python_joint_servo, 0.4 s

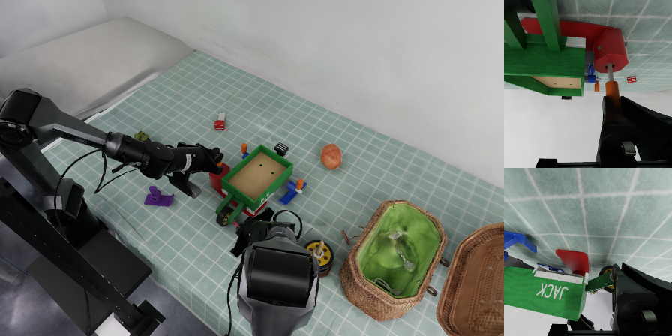R joints 28 98 -37 83 27 42, 245 -55 38, 16 61 -77, -98 5 -17, 9. L joints -48 89 -45 75 35 73, 337 111 129, 77 -3 -64, 2 100 -1, 20. Camera -67 -331 826, 49 38 -79, 61 -79 -1
right.servo_j([0.496, 1.711, -0.639, 1.454, 0.471, 0.740])
right.gripper.move(0.009)
left.servo_j([-0.838, 1.559, -0.792, 1.316, 0.605, 1.283])
left.gripper.move(0.020)

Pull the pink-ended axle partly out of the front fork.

right.gripper.move(0.000)
left.servo_j([-0.837, 1.580, -0.784, 1.351, 0.599, 1.239])
left.gripper.move(0.008)
